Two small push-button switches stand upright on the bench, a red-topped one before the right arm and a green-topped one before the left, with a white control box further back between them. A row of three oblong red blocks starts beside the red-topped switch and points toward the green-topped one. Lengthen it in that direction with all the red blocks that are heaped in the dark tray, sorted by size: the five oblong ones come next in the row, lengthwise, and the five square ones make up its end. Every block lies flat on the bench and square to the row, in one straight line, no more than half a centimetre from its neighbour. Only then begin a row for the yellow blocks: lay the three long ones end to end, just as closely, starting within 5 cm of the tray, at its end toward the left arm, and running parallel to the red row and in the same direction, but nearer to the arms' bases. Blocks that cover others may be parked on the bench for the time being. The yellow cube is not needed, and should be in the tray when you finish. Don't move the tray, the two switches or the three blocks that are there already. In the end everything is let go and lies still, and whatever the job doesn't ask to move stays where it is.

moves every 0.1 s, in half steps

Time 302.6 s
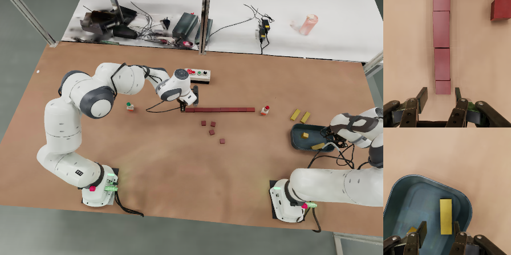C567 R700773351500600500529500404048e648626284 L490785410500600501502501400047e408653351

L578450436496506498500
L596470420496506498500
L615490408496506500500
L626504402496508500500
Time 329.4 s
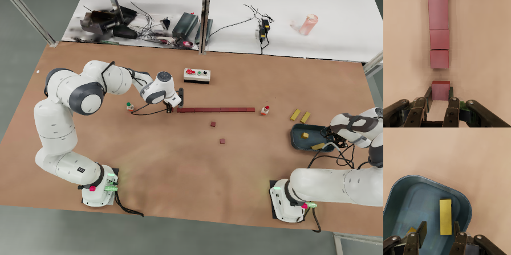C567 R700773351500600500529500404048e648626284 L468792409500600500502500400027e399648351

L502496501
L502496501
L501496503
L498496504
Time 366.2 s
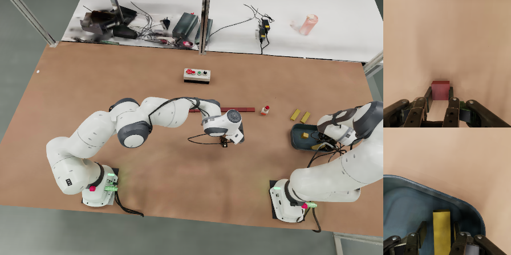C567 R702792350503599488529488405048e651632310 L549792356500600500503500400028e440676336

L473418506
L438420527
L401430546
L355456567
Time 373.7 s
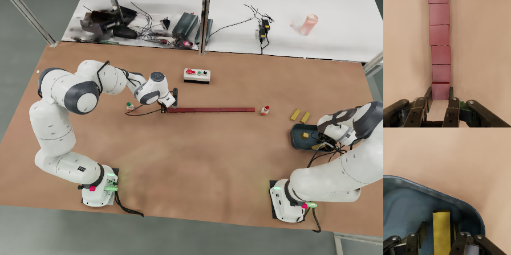C567 R702792350504599488529488405048e651632310 L459793409500600500502500400028e396646350

hold
hold
hold
hold
hold
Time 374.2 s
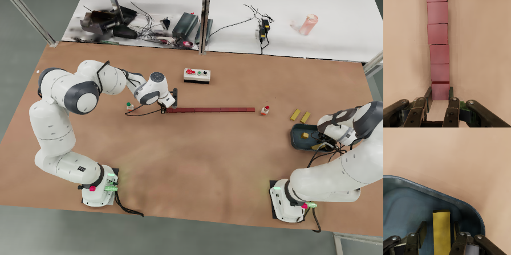C567 R702792350504599488529488405048e651632310 L459793409500600500502500400028e396646350

L499500502500500500520
L499500502500500500520
L499500502500500500520
L499500502500500500513
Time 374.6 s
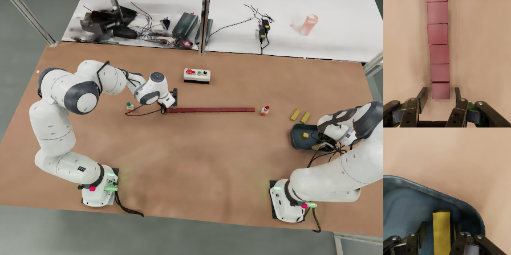C567 R702792350504599488529488405048e651632310 L459793409500600500502500400047e396646350

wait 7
L499486497
L496472494
L494438493
L493410490
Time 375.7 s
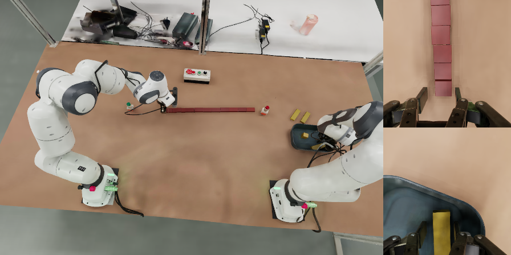C567 R702792350504599488529488405048e651632310 L459789410500600501502501400047e394644348

L494398489
L495396487
L499422487
L504448486495502498500
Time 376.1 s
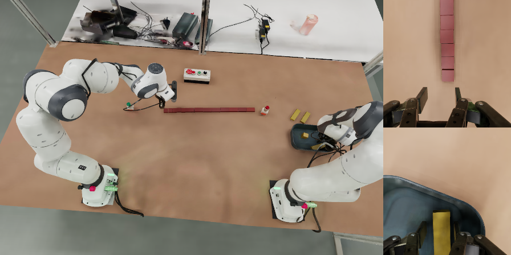C567 R702792350504599488529488405048e651632310 L458775411498600503503503400047e391638341

L506478487493502497500
L506496485493502497500
L506504485491502496500
L508504486491502496500
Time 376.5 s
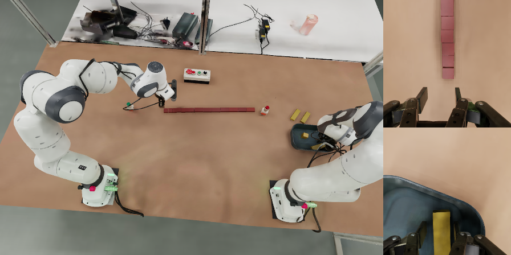C567 R702792350504599488529488405048e651632310 L458773411498600503503503400047e391637339

L507502488492502494500
L509502489493504495500
L508502491495504496500
L505502493
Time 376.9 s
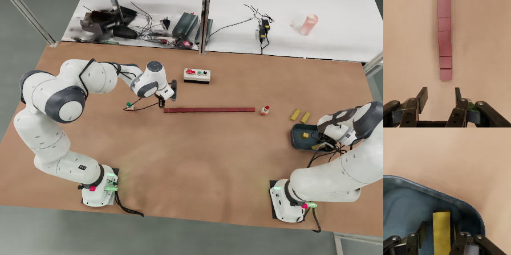C567 R702792350504599488529488405048e651632310 L459773410500600501502501400047e391637339

L504502495
hold
hold
hold
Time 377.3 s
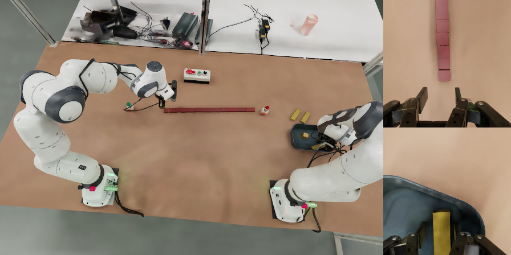C567 R702792350504599488529488405048e651632310 L459773409500600500501500400047e391637339

hold
R500498500
R500494500
R500494500
R500494500
R497496501502500501460
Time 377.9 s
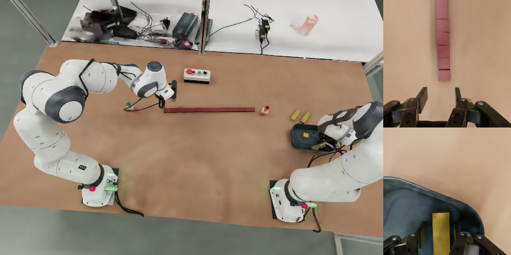C567 R702791350504599488529487405048e651632310 L459773409500600500501500400047e391637339

R497496501502500501460
R497496501502500501460
R497496501502500501468
R497496501502500501473
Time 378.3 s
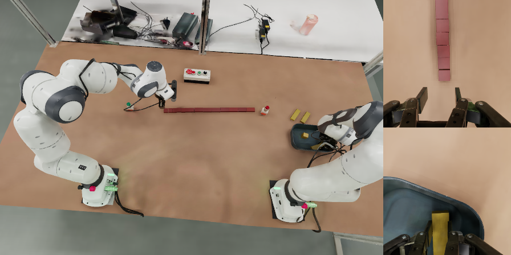C567 R702791350504599488529487405028e651632310 L459773409500600500501500400047e391637339

R497496501502500501473
R497496501502500501473
R497496501
R497496501
R496498500
R496498498
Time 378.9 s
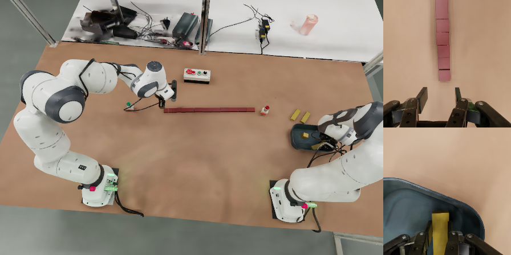C567 R702791350504599489529488405028e651632309 L459773409500600500501500400047e391637339

R492486499
R488472501
R489438515
R492408527
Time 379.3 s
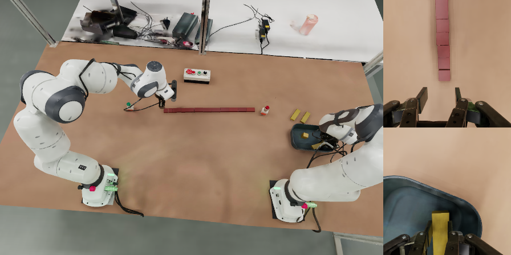C567 R701787351503599488529487405028e650631305 L459773409500600500501500400047e391637339

R491396535
R491394540503504499490
R464416541504508500490
R439438543503510497490
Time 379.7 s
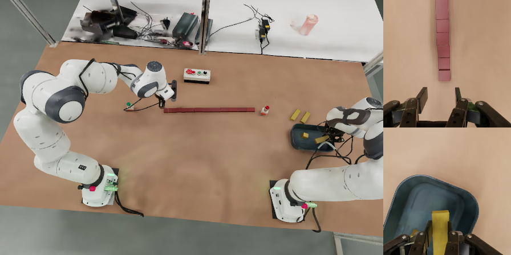C567 R698772356502599490527489404028e647627291 L459773409500600500501500400047e391637339

R393464545505512498490
R356480544505516498490
R328496538507518499490
R315502533509522500490
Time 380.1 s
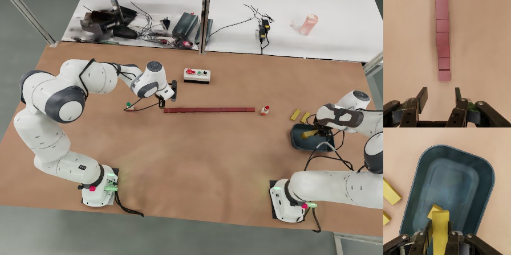C567 R678769363501600491519491402028e644626285 L459773409500600500501500400047e391637339

R314510532511524500490
R315516534515524500490
R328528534514522502490
R345540530512522503490
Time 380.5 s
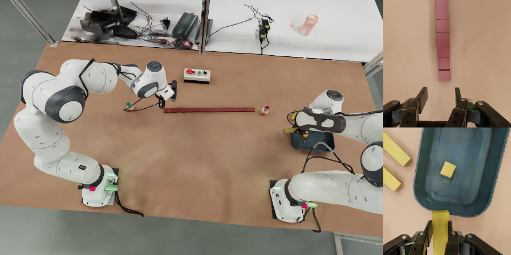C567 R651770368501600496510496401028e641626282 L459773409500600500501500400047e391637339

R389560528510518502490
R429578528508514501490
R471596522504512502490
R497606516500510500490
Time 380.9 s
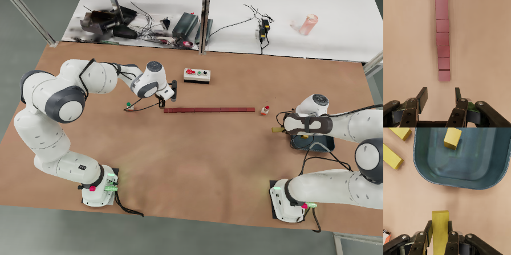C567 R640777370499600501503501400028e639626289 L459773409500600500501500400047e391637339

R514600513498506499490
R523590512
R525570513
R526554516
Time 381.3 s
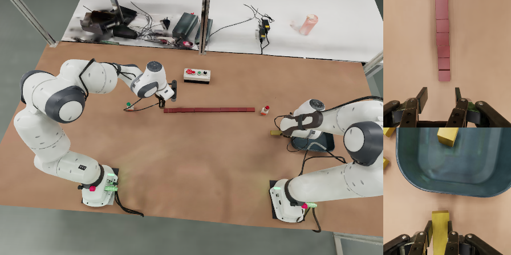C567 R642786369499600500501500400028e637628300 L459773409500600500501500400047e391637339

R520538515
R517528512
R512524512
R512522512
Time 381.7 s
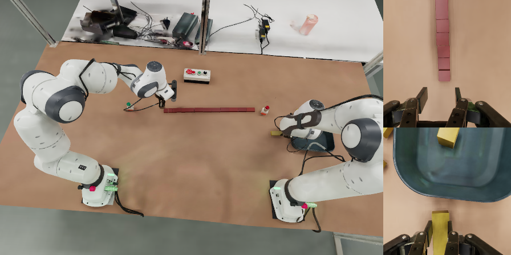C567 R643788369499600500502500400028e636629303 L459773409500600500501500400047e391637339

R512522512
R510522511
R510522511
R510522511
R509522510
R506520507
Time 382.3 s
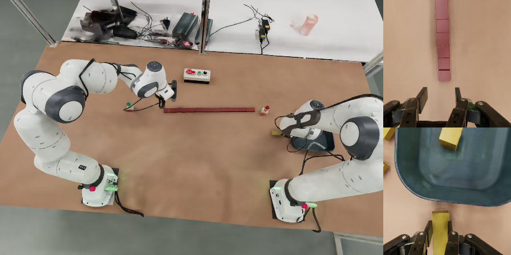C567 R644789370499600501501501400028e636629305 L459773409500600500501500400047e391637339

R502514505
R499508502
hold
R498496499
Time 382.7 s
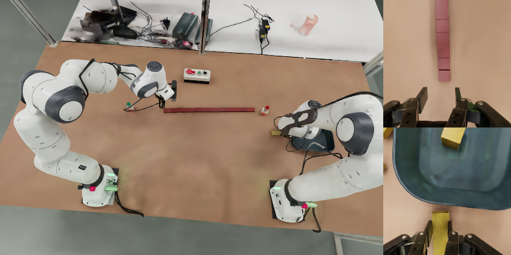C567 R644791371500600500502500400028e636630308 L459773409500600500501500400047e391637339

R498494499
R498494499
R499494497
R499494497
R499494497
R499494497
R499494497
R499494497
R499494497
R499494497
R499494497
R499496497
R498498495
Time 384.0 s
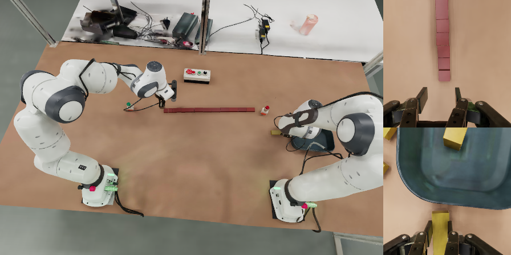C567 R644791371500600501502501400028e636630308 L459773409500600500501500400047e391637339

R499498493
R499500493
R499500493
hold
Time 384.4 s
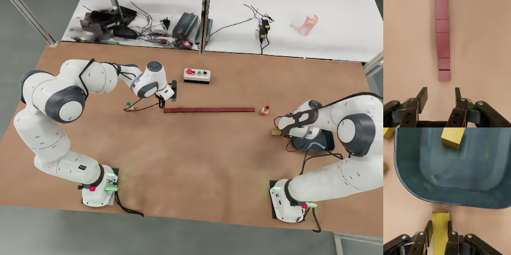C567 R644790371500600500502500400028e636630307 L459773409500600500501500400047e391637339

hold
hold
hold
hold
R500500500500500500520
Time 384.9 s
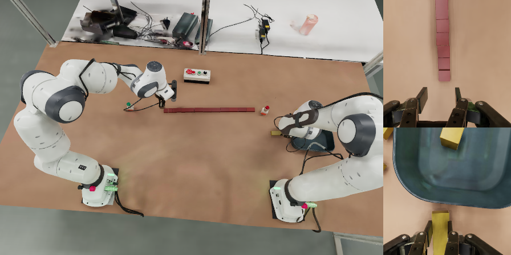C567 R644790370500600500502500400028e636630307 L459773409500600500501500400047e391637339

R500500500500500500520
R500500500500500500520
R500500500500500500515
hold
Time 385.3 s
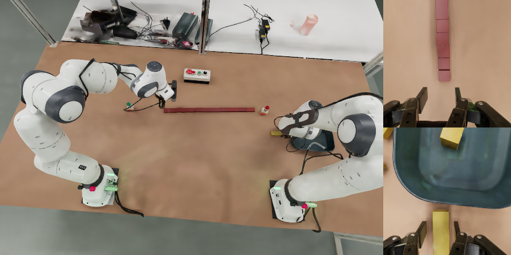C567 R644790370500600500502500400048e636630307 L459773409500600500501500400047e391637339

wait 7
R497484497
R494468493
R494432493
R496402494
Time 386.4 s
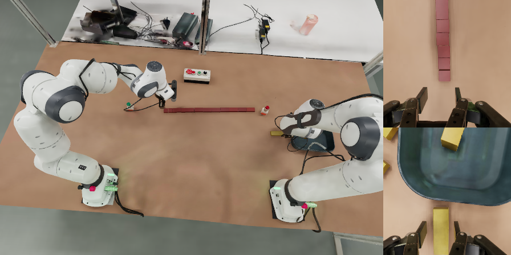C567 R644786370499600499502499400048e637628302 L459773409500600500501500400047e391637339

R504392502501496498500
R513396510503492499500
R542422538503478497500
R570448565502468496500
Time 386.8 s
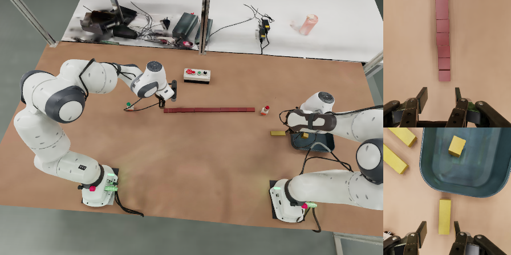C567 R644772372497600501509502400048e640626286 L459773409500600500501500400047e391637339

R601474599498444495500
R620494625497428492500
R627518639495418491500
R626542645493416490500
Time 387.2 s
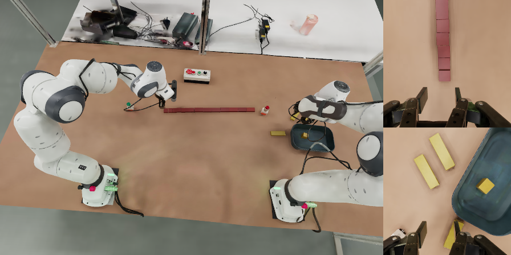C567 R658765385496600505544506410048e641627292 L459773409500600500501500400047e391637339

R613570635491426490500
R600590625491436492500
R572608595491450492500
R547618571490460493500
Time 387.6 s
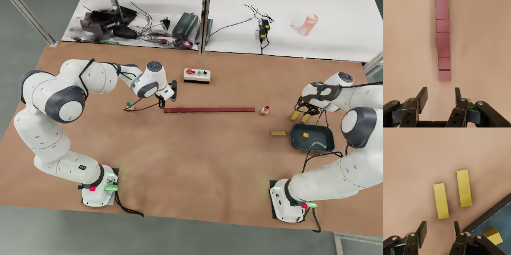C567 R671773399498600502571503429048e641632311 L459773409500600500501500400047e391637339

R527614549493474495500
R515606540495486496500
R512584532498494495500
R512568527
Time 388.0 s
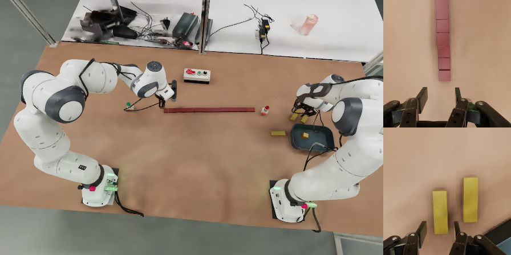C567 R673783401498600500576501436048e641637322 L459773409500600500501500400047e391637339

R507548523
R505534518
R505528518
R506528516
R506528516
R506528516
R506528516
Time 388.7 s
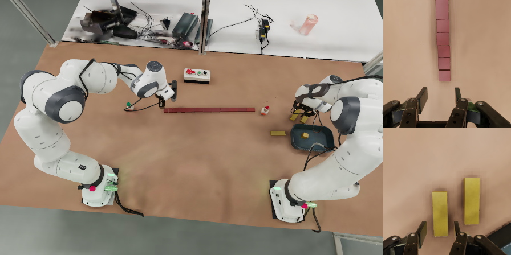C567 R673785401499600500577501436048e641638324 L459773409500600500501500400047e391637339

R506528516
R506528516
R505526513
R506518511
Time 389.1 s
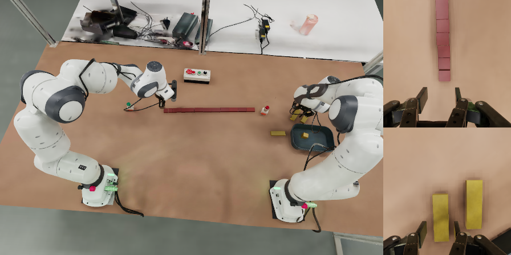C567 R673788403500600500577500436048e641639326 L459773409500600500501500400047e391637339

R505508509
R502500505
R499494502
R499492497
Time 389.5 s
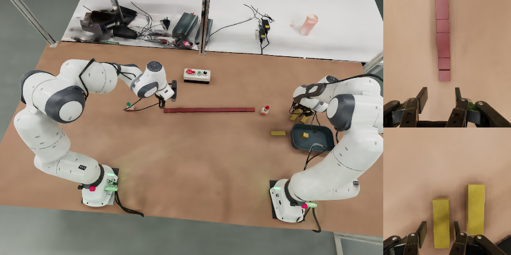C567 R674789404501600500577499436048e641641328 L459773409500600500501500400047e391637339

R497492497
R496494494
R496494494
R496494494
R496494494
R496494494
R496494494
R496494494
R496494494
R496494494
R497496492
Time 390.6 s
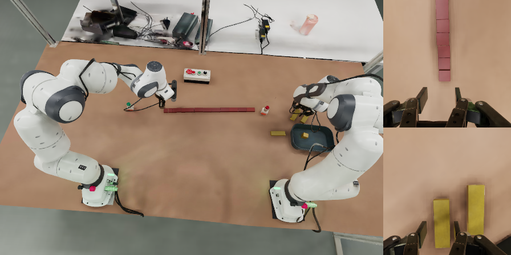C567 R674788404500600500577500436048e641640327 L459773409500600500501500400047e391637339

R497498492
R498500495
hold
hold
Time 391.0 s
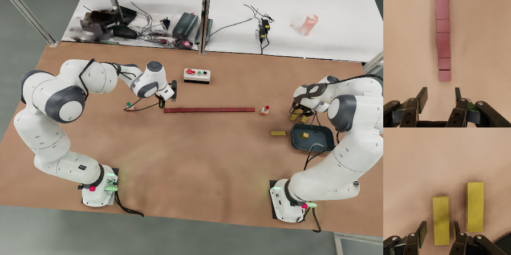C567 R673788403500600500577500436048e641640327 L459773409500600500501500400047e391637339

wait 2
R502508505
R503516508
R505526509
R505536509
R507540510
R507542510
